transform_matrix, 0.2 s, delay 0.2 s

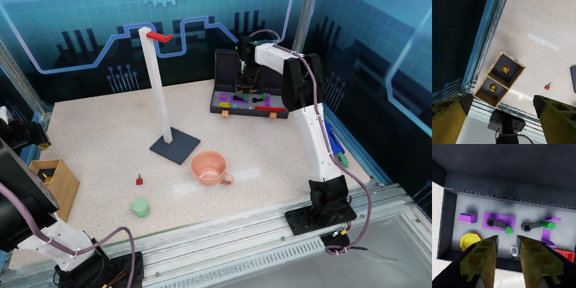R 562 -270 73, 38 -8 -92, -20 -98 0, 30. L 261 435 228, 23 10 -97, 37 -93 0, 93. Camera -225 73 694, 64 -17 -75, -26 -96 0
right matrix: 0.903 -0.204 0.378 0.562 -0.189 -0.979 -0.078 -0.270 0.386 -0.001 -0.922 0.073; gripper: 0.030
left matrix: 0.898 0.373 0.233 0.261 0.360 -0.928 0.098 0.435 0.253 -0.004 -0.967 0.228; gripper: 0.093

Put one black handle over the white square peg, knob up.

right matrix: 0.908 -0.203 0.367 0.566 -0.187 -0.979 -0.079 -0.273 0.375 0.003 -0.927 0.050; gripper: 0.031
left matrix: 0.898 0.373 0.234 0.261 0.360 -0.928 0.099 0.435 0.254 -0.004 -0.967 0.228
